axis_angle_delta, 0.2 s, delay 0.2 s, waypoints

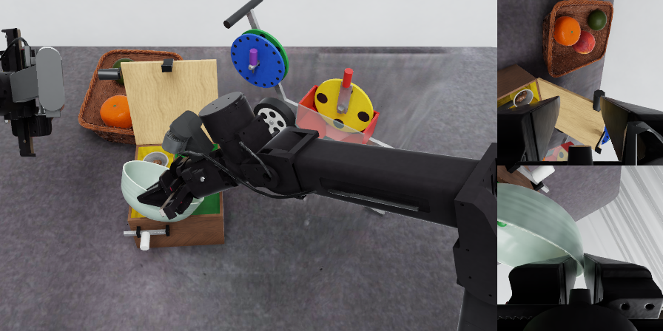R 251 145 197, -2 88 -48, -88 22 43, 6. L 385 292 278, 73 -21 -65, 68 6 73, 43. Camera -138 0 753, 63 -1 -78, 0 -100 1

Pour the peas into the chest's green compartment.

right position: 0.0 0.2 0.3; rotation: 0.78 -0.51 0.38 1.1; gripper: 0.0
left position: 0.0 0.0 0.0; rotation: 0.17 -0.87 0.46 0.4; gripper: 4.4
